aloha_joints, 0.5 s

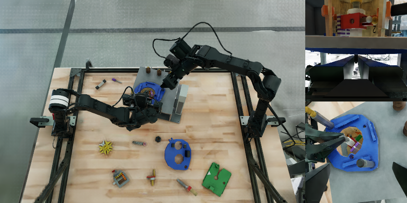R joints -32 107 92 -45 -22 7, 193 -36 186, -6 60 -79, 82 -42 -39, 79. L joints 1 112 58 10 -69 -42, 164 56 129, 94 -26 -24, 26 97 -1, 6. Camera -310 19 1023, 43 1 -90, 0 -100 -1
[0.013, 1.959, 1.018, 0.174, -1.205, -0.725, 0.07, -0.558, 1.865, 1.601, -0.782, -0.383, 0.127, 0.99]

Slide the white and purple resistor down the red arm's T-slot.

[0.013, 1.971, 1.013, 0.189, -1.205, -0.725, 0.00, -0.558, 1.865, 1.601, -0.782, -0.383, 0.127, 1.00]
